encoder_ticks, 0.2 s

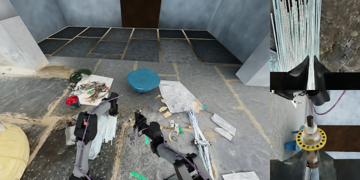R joints 24 81 28 50 -26 -90, 363 -43 219, 64 76 -4, 5 2 100, 17. L joints -13 131 104 -44 -5 -18, 473 145 29, 33 2 -94, 9 -100 2, 8. Camera -44 -53 876, 70 2 -71, 3 -100 0
2323,2969,2364,2621,1755,1023,17,1901,3538,3226,1550,1991,1846,8

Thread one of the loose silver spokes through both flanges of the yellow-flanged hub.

2323,2969,2364,2621,1755,1023,0,1902,3556,3220,1558,1991,1845,8
